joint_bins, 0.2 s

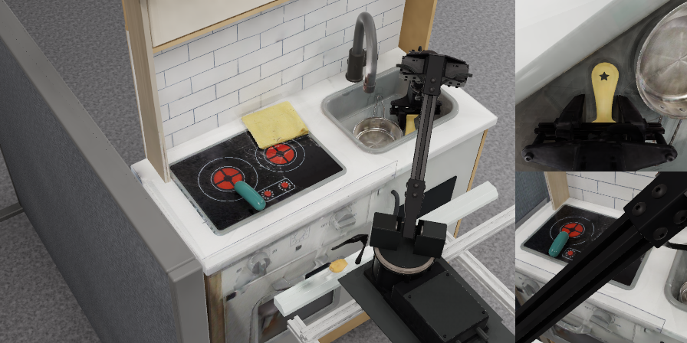R joints -45 52 -17 1 55 -13, 311 -297 16, 0 0 -100, 53 85 1, 32. Camera -501 575 1108, 58 -36 -73, -53 -85 0

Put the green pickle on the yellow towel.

129 113 134 128 137 128 163
